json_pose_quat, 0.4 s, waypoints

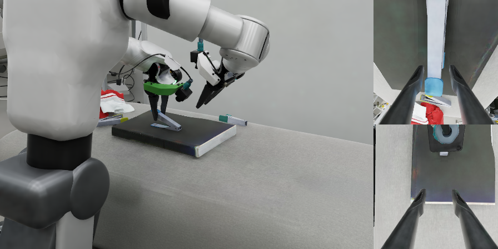R 296 -116 120, 11 61 -79, 99 -7 8, 32. L 320 27 58, 16 12 -98, -99 7 -15, 32. Camera -714 -664 424, 82 48 -30, 51 -86 0
{"right": {"position": [0.296, -0.116, 0.120], "rotation": [0.193, -0.683, -0.653, -0.264], "gripper": 0.032}, "left": {"position": [0.320, 0.027, 0.058], "rotation": [0.098, -0.682, 0.725, -0.013], "gripper": 0.032}}

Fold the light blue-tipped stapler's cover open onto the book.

{"right": {"position": [0.297, -0.116, 0.120], "rotation": [0.192, -0.683, -0.654, -0.264], "gripper": 0.031}, "left": {"position": [0.321, 0.040, 0.073], "rotation": [0.091, -0.686, 0.721, -0.021], "gripper": 0.033}}
